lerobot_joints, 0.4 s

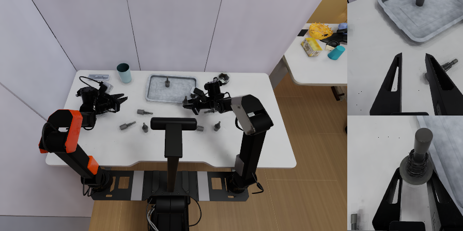R joints 20 110 -56 -12 39 -34, 361 -80 68, 27 79 -55, 94 -34 -2, 26. L joints 0 92 -32 -36 -41 12, 364 226 126, 67 -63 -39, -64 -76 11, 26. Camera -163 -8 873, 49 -1 -87, 1 -100 2
{"right_j1.pos": 20.3, "right_j2.pos": 110.2, "right_j3.pos": -55.8, "right_j4.pos": -12.0, "right_j5.pos": 39.1, "right_j6.pos": -33.7, "right_grip.pos": 27, "left_j1.pos": 0.0, "left_j2.pos": 91.6, "left_j3.pos": -32.0, "left_j4.pos": -35.7, "left_j5.pos": -40.7, "left_j6.pos": 12.0, "left_grip.pos": 27}

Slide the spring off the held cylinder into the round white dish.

{"right_j1.pos": 24.8, "right_j2.pos": 109.0, "right_j3.pos": -59.4, "right_j4.pos": -11.5, "right_j5.pos": 34.6, "right_j6.pos": -28.6, "right_grip.pos": 15, "left_j1.pos": -8.0, "left_j2.pos": 92.2, "left_j3.pos": -27.2, "left_j4.pos": -50.2, "left_j5.pos": -41.1, "left_j6.pos": 7.5, "left_grip.pos": 29}
